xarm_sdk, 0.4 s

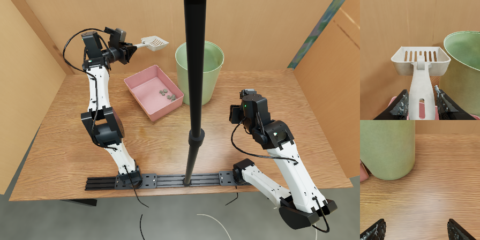R 223 -211 309, 81 -1 -58, -1 -100 0, 51. L 510 239 398, 72 -66 -20, -67 -74 1, 21. Camera -189 48 909, 51 -2 -86, -3 -100 0
right.set_servo_cartesian([223.1, -210.6, 308.8, -179.8, -54.5, -0.6])
right.set_gripper_position(458)
left.set_servo_cartesian([509.6, 239.1, 397.8, 175.8, -78.4, -38.2])
left.set_gripper_position(193)

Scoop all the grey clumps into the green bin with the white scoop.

right.set_servo_cartesian([223.3, -210.7, 308.9, -179.8, -54.5, -0.7])
right.set_gripper_position(467)
left.set_servo_cartesian([509.1, 167.3, 405.9, 174.1, -77.5, -43.4])
left.set_gripper_position(0)
